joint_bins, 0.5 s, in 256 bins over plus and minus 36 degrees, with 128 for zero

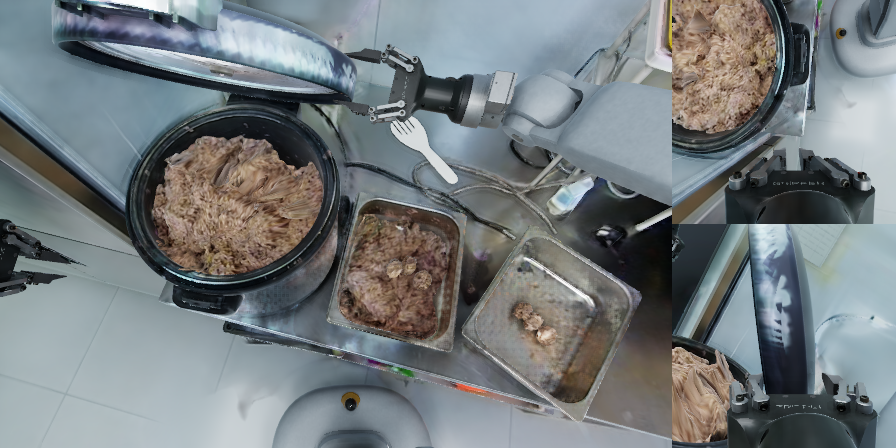R joints -123 -62 63 83 94 44 -24, 619 25 445, 32 95 -6, 83 -24 50, 69. L joints 58 68 -3 -108 -59 -24 61, 338 419 397, 19 -9 -98, -96 18 -20, 16. Camera 180 52 876, 40 -1 -91, -4 -100 0

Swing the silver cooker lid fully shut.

124 144 144 149 59 119 173 169 128 128 128 128 128 128 128 40
